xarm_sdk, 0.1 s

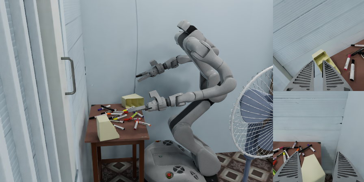R 329 -254 236, 92 1 -40, 1 -100 0, 119. L 439 292 187, 98 2 -19, -8 -87 -49, 26. Camera 559 1782 870, -10 -93 -34, -99 11 0
right.set_servo_cartesian([328.6, -254.3, 236.2, -180.0, -66.4, 0.6])
right.set_gripper_position(844)
left.set_servo_cartesian([439.4, 291.9, 186.6, -111.1, -58.2, -70.8])
left.set_gripper_position(184)

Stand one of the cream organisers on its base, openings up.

right.set_gripper_position(843)
left.set_servo_cartesian([465.4, 297.0, 176.0, -101.3, -49.8, -81.2])
left.set_gripper_position(187)
